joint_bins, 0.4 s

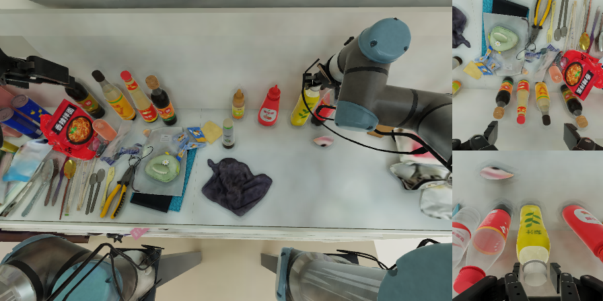R joints 78 -90 120 -148 -84 -11, 571 -262 205, 47 1 -88, -1 100 0, 45. L joints 72 -125 112 -103 -81 -16, 380 365 420, 47 1 -88, -1 100 0, 88. Camera 94 4 732, 42 3 -91, 2 -100 -2

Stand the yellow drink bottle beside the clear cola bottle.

126 108 125 151 129 126 174 128 128 128 128 128 128 255
